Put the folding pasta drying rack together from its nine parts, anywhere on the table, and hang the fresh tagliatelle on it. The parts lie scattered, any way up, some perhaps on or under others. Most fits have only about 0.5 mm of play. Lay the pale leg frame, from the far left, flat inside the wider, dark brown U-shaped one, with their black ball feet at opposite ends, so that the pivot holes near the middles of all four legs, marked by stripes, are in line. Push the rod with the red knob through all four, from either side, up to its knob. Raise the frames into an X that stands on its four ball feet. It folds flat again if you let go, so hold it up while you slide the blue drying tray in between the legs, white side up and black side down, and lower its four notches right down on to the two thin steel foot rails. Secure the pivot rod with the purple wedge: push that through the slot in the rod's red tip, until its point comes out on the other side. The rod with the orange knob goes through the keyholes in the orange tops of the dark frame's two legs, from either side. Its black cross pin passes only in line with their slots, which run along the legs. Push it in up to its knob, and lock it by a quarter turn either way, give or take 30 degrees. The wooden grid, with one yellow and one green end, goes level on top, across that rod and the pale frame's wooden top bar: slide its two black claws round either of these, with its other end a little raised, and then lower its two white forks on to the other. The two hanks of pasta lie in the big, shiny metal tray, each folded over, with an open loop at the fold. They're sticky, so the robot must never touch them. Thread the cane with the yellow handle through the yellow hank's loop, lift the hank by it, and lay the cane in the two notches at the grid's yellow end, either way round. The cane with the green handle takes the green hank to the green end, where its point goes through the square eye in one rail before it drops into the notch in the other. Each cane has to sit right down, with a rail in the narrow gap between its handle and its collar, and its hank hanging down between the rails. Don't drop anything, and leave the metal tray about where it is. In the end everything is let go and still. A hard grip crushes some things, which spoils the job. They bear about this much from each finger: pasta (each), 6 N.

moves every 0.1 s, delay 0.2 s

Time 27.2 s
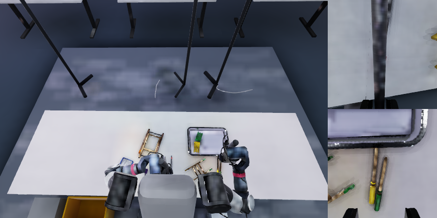C558 R605813332505599510600496495045e600770265 L499824308529595494595472516010e420780298

L466522493491457505491e489501448
L463521490492459507491e491497450
L461520488492462508491e493494454
L461518486493466508491e494492458
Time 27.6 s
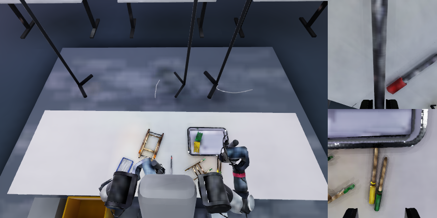C558 R605813332505599510600496495045e600770265 L486833307525597499565484574010e415782277

L464515485495471508491e495491463
L468511485496476507491e497490469
L473508487497480506491e498491475
L480506491499486505491e499493482
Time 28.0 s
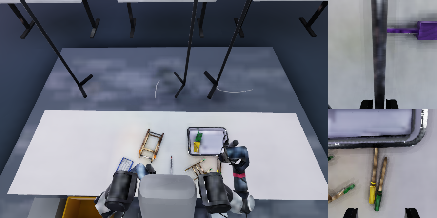C558 R605813332505599510600496495045e600770265 L470840301513599499524498597010e412779261

L489504494500492503491e499496489
L496501498500497501491e500498496
hold
hold
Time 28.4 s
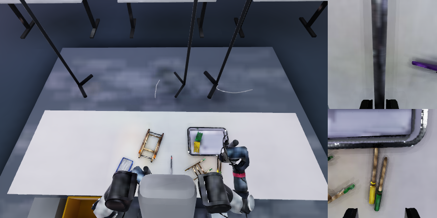C558 R605813332505599510600496495045e600770265 L463843298508600499507501600010e411777254

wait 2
L500503500
L500506500
L499507499
L499506499
